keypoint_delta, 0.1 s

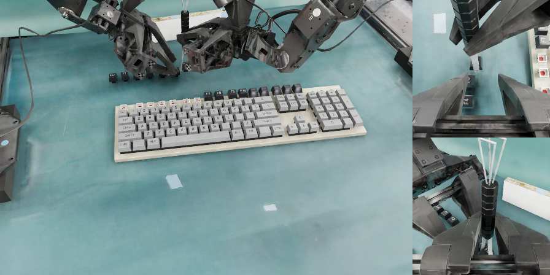R -38 381 610, -81 12 58, 59 3 81, 11. L -63 441 593, 73 67 12, 16 -1 -99, 32. Camera 487, 1 74 67, 100 -1 0

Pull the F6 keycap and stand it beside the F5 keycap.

R502506509509504511497503493 L503498513504497498502496506
